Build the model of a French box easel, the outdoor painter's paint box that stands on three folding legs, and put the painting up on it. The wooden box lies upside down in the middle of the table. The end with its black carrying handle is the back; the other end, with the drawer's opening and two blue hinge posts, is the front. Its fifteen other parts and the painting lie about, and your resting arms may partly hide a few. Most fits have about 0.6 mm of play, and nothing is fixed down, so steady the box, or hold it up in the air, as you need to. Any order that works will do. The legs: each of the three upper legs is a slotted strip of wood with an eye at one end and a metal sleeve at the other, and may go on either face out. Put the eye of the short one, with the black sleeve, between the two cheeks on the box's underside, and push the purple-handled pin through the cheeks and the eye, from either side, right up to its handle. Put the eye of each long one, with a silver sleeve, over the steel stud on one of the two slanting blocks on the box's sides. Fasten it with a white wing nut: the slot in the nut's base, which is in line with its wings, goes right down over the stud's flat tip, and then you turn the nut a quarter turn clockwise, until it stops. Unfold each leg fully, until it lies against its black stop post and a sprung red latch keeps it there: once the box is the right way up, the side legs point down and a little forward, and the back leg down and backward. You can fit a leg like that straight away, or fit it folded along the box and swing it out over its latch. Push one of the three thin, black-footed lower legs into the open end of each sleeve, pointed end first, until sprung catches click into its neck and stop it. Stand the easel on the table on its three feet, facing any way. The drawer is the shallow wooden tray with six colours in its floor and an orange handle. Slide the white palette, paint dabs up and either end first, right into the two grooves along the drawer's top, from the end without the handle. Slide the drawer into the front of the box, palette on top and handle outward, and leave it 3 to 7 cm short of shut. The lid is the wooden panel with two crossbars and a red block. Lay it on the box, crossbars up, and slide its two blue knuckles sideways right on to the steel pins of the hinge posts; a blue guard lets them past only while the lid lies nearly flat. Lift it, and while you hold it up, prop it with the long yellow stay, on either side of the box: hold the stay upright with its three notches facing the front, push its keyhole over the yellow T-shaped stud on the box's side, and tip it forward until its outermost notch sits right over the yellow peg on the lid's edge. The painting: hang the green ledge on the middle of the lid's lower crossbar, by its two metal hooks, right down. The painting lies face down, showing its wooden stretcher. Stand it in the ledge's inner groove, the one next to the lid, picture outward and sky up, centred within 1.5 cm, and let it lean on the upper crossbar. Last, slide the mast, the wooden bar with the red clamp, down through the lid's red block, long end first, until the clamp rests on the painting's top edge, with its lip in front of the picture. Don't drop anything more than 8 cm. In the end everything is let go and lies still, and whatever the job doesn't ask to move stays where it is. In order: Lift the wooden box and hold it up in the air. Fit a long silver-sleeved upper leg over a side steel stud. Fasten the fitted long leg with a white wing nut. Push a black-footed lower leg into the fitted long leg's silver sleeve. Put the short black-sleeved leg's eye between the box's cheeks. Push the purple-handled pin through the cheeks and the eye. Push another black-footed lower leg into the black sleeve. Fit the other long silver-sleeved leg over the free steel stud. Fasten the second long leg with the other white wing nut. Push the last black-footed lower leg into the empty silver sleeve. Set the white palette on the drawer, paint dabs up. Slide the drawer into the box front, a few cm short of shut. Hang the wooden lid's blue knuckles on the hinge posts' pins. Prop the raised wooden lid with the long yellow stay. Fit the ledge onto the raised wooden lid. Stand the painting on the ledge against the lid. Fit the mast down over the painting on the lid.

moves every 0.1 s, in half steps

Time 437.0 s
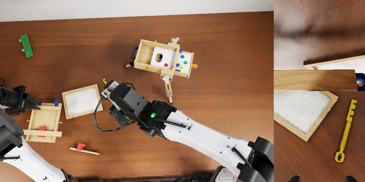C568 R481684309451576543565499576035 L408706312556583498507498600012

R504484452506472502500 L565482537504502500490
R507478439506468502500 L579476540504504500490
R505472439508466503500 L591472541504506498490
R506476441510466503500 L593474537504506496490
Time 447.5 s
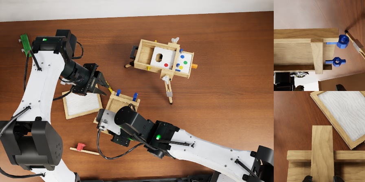C568 R474689291432567530533491594017 L475676316562577486533491594025

L494508502
L496504502
L496502502
hold
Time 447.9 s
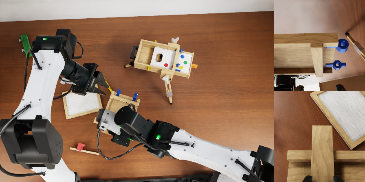C568 R474689291432567530533491594017 L474676316561578486534491594025

hold
hold
hold
hold
R528486496 L493510485504506504538
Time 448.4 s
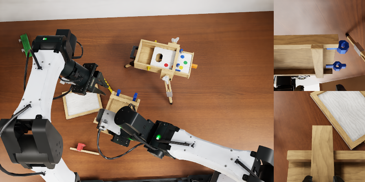C568 R475689291432567530533491594017 L474677316561578485534491594035

R554474492500504500490 L488520469511512507538
R575462488 L480530453515516511518
R586468491498510498490 L487524457521520512500
R590486495494514494490 L491518467525524514500
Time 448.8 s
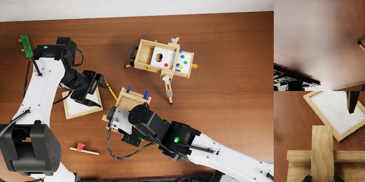C568 R484678291432565534537490593017 L472682312556582486541488590063

R588492497494516494490 L498522472525526516500
R585486510492524495490 L502528474523528518500
R578480520490532495490 L508530475525530518500
R562480525490532497490 L506524479523526516500
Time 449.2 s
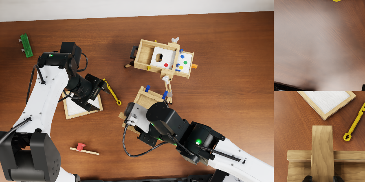C568 R497675292438569538546493589017 L471687310548587490553481583063

R547460543494540502490 L505524482525528518500
R544446553496546502490 L507528485530532520500
R533460544498538502490 L507520483521526516500
R530462552498542502490 L507520485523526516500
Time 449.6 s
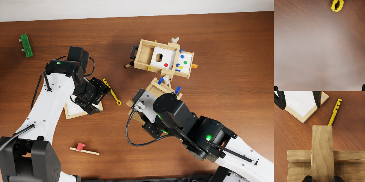C568 R503666298444568547561495579017 L472691310540592495564476572063

R533468560494546500490 L507524491528528520500
R532460576494554500490 L512526493532532522500
R530460582496556502490 L512526493534534523500
R528466584496558502490 L510524497536534525500
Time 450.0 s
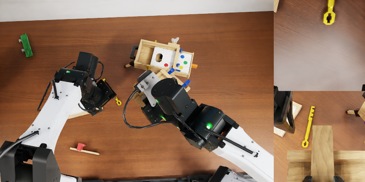C568 R506658309455568557577497564017 L475696312531595506577471557063

R527470586496560502490 L512522497536534525500
R523476589498560502490 L512520501536532525500
R523478591498560504490 L512518503536532525500
R523486595500560504490 L514514505536530527500
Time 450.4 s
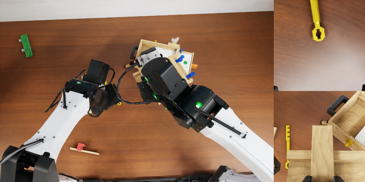C568 R507652322470568567591500542017 L478699314523595520588471538063

R521492597502560504490 L516510505538530527500
R519502597502560504490 L518506505540528525500
R519512595504560502490 L518502505540528525500
R521514567504546502490 L508500499527520518500
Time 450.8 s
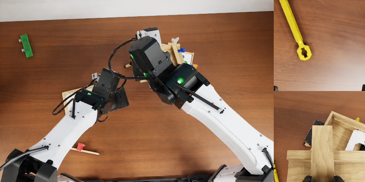C568 R506650337486567573598502517017 L483701317518592536595474519063

R521522567504546500490 L510498499527518518500
R520524575506548502490 L516494503531518518500
R517524567506542500490 L518494497527516516500
R519546563504540498490 L516492495527516514500
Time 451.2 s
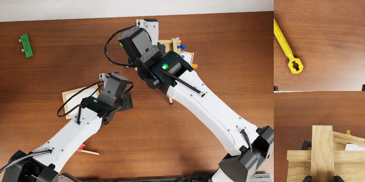C568 R506653347498565576600504500017 L486701318515587547597478508063

R517552563506540498490 L516490499529514514500
R517554565506540498490 L520488496529516514500
R520572553504536496490 L520486496531514514500
R521582541504532494490 L520484494531514514500
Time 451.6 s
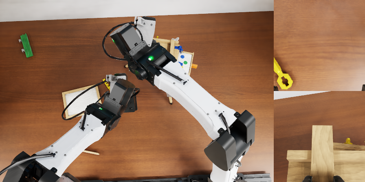C568 R506661356509563577599505485017 L490700320516580558598482497063

R524588530501528492490 L520482494531514514500
R527576518497522488490 L527478492537514515500
R529564508495516488490 L533472491543514515500
R526544502495512490490 L537468487545514515500
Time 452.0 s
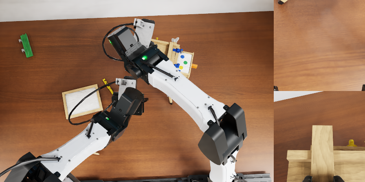C568 R506667359513563577598505479017 L498696321519567572598487486063

R524534500497510490490 L533464485547512514500
R524534500497510490490 L533460479547508512500
R524534500497510490490 L532458475547506512500
R520530500497508492490 L534456471547504510500
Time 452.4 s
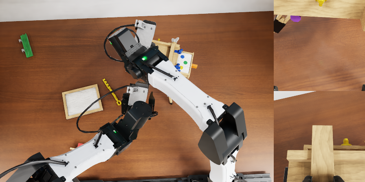C568 R508669359517562576597503476017 L507688320524545586597493476063

R512522501498504494490 L534460469547502508500
R506512500 L540472473545498507500
R502504500 L538488477539494509500
L523504480525494512500
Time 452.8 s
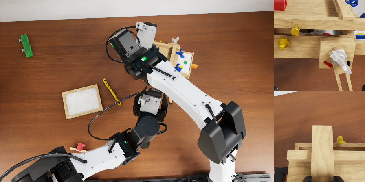C568 R509671359519563575597501474017 L517680318527520594596495474063

L512518495513494513500
L511520507509494509500
L517520513506498506500
L521508514506498502500
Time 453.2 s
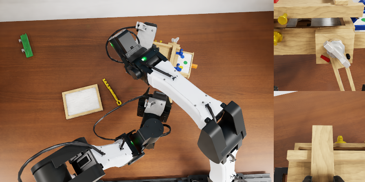C568 R509671359520563575597501474017 L519685320524517596597501476063

L519496513508500497500
L515494511508500497500
L513496509
L515498509
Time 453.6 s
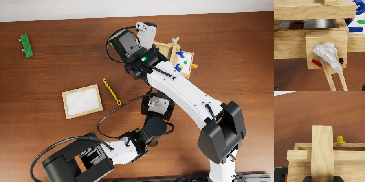C568 R509671359520563575597501474017 L522686322524515596597501475063

L515496509506500498500
L513494509506500496500
L506494506
L502492502
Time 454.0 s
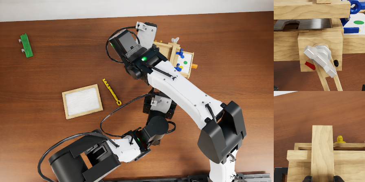C568 R509671359520563575597501474017 L524687323524514596597501475063

L500490500
L500490500
L500494500
L500496500
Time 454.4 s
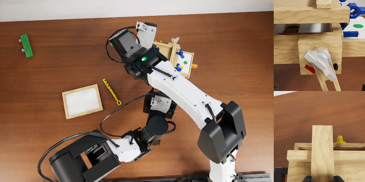C568 R509671359520563575597501474017 L524686323524512596597500475063

hold
hold
hold
L504500522
L507500540502498500500
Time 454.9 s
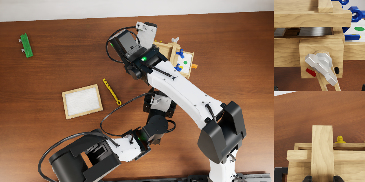C568 R509671359520563575597501474017 L524685325523511597597500477063

L509502535
L512508527
L516506523
L513506517
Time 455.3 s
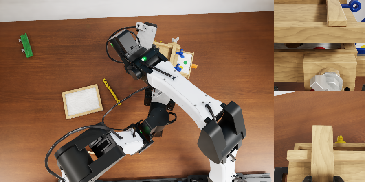C568 R509671359519563575597501475017 L524685330521510597598500479063

L513506517498506500500
L515508517498506502500
L515510519498506502500
L513512511496506502500
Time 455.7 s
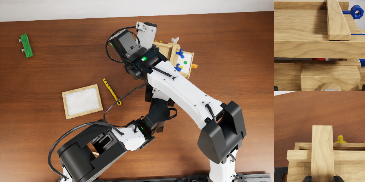C568 R509671359519563575597501475017 L525685334521510597598499479063

L513514509496506502500
L513512511498506502500
L513512515498506502500
L511512515498506502500
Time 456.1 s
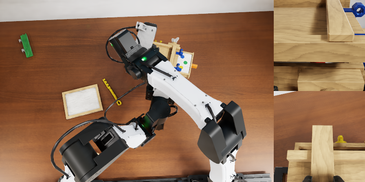C568 R509671359519563575597501475017 L526686336521510597598500479063

L511508509498506502500
L510508503498506502500
L510508499496506502500
L510508497496506502500
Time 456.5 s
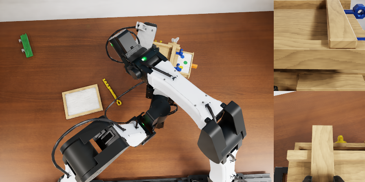C568 R509671359519563575597501475017 L526686337521510597598500479063

L508508497
L508504497
L508504499
L504502500
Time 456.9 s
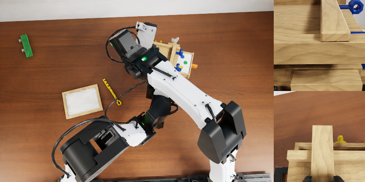C568 R509671359519563575597501475017 L527686337523512597597501477063

hold
hold
hold
L500500500500498498460
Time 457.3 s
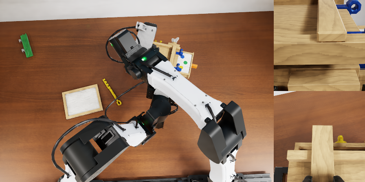C568 R509671359519563575597501475017 L527686337524512596597501476053

L500500500500498498460
L498500500500498498460
L498500500500498500460
L498500500500498500460
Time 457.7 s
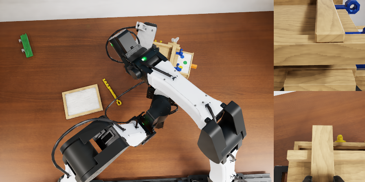C568 R509671359519563575597501475017 L527686337524512596597501475044

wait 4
R500506502
R500510502
R502516504498502498490
R502516504
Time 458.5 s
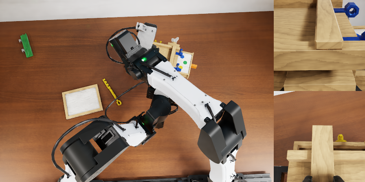C568 R509672359519563576597501475017 L527686337524512596597501476044

R500514504
R500514502
R498514502
R500514502
R500512502
R500514502
R498512502
R498512502
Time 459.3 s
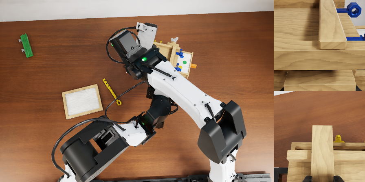C568 R509672359519563575597501474017 L527686337523512596597501476044

R498512502
R500508502
hold
hold
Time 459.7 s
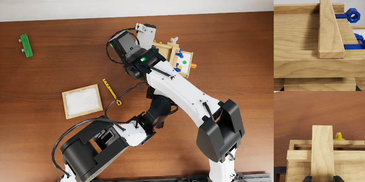C568 R509674359520563575597500474017 L527686337523512597597501476044

hold
R500504502500500502490
R498508500500500504490
R496514500500498506490
R496520498500498506490
R498516496
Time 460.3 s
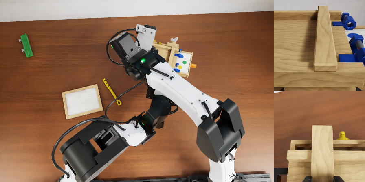C568 R509676360519563576597502474017 L527686337523512597597501476044

R500506496
R500504494
R500504494
R500504494
R500504494
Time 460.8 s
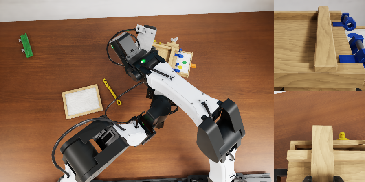C568 R509676360519562576597502474017 L527686337523512597597501477044

R500506494
R500506494
R498506496
R500506496
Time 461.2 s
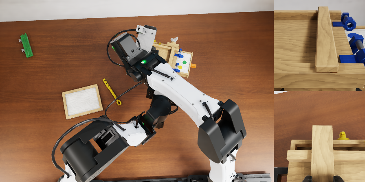C568 R509676360518562576597502475017 L527686337523512597597501477044

R500506496
R500504498
R500504498
hold
R500504500
hold
R500504502
R500506502
R502506506
R503506508
R503506510498500502490
R503506512
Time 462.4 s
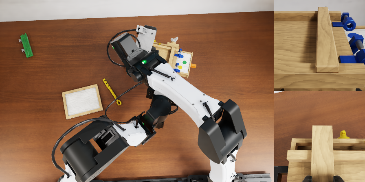C568 R509676360518563576597503475017 L527687337523512597597501477044

R505506514
R505504518
R506504520498498500490
R506504522498496498490
R504504524498494498490
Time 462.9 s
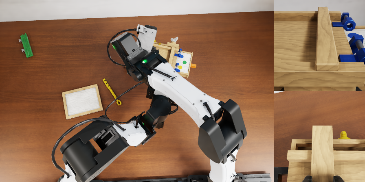C568 R509676360517563576597504475017 L527687337523512597597501477044

R504504524498492496490
R504506526498492494490
R504506526498490494490
R504506526498492494490
